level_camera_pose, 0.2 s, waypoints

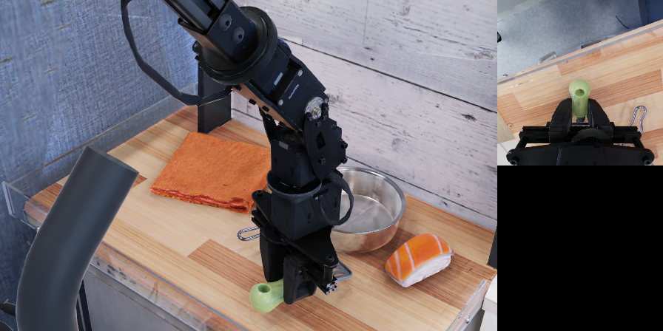R 33 411 417, 1 100 -1, -54 1 84, 18. Camera 445, 0 59 81, 100 0 0
R508603354501600499446501584018

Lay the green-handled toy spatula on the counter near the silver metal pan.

R509606354500600499447501585000
